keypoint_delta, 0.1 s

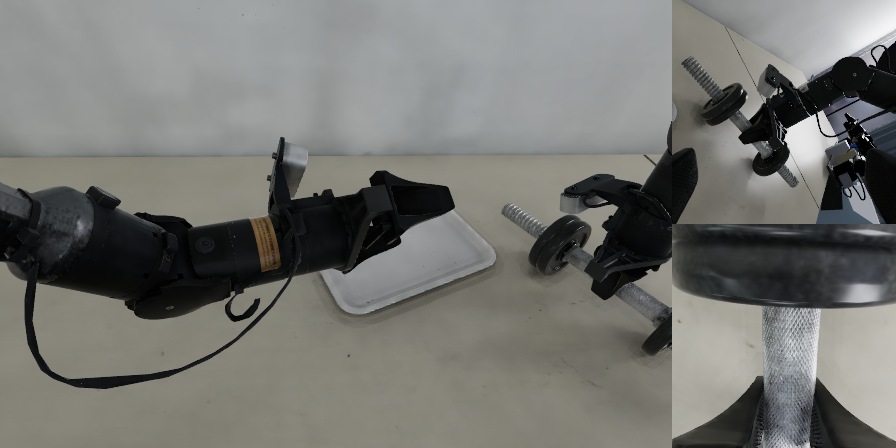R 355 402 333, -2 100 0, 86 2 51, 24. L 67 248 286, 92 11 37, 29 -84 -46, 99. Camera 446, -1 66 75, 100 2 0

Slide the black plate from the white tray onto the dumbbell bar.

R503503500533502514492499490 L500500500501496498499504502
